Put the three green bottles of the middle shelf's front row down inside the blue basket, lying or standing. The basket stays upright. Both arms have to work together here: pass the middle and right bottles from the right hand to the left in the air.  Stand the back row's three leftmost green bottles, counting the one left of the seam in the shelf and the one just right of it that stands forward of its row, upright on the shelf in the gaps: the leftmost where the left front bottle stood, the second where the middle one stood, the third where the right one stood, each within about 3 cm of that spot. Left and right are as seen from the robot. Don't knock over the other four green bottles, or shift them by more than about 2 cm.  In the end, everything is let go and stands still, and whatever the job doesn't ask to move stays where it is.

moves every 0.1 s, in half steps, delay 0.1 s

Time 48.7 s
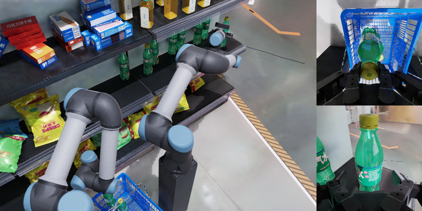C548 R613755654537538585592501460085 L423861409520596481571500571028

R519522545 L498618492
R512516531 L498604492
R505508516500500500460 L498578494
R503504510500500500460 L498562492
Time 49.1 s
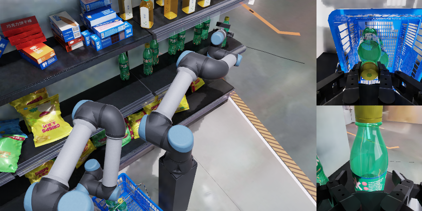C548 R616759662537538585592501460085 L423882409520596481571500571028

R500500504500500500460 L500544492
R498498502500500500460 L500540492
R498490502500500500460 L500530494
R498484500500500500460 L498526494
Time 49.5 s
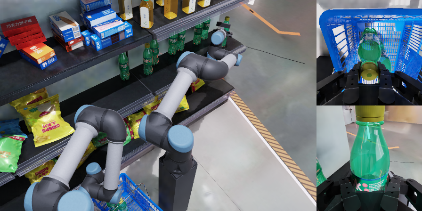C548 R616759663537538585592501460055 L423890409520596481571500571028

R500468500500500500460 L498514492
R500456502 L498508492
R500458502 L498504492
R500466500 L498504492
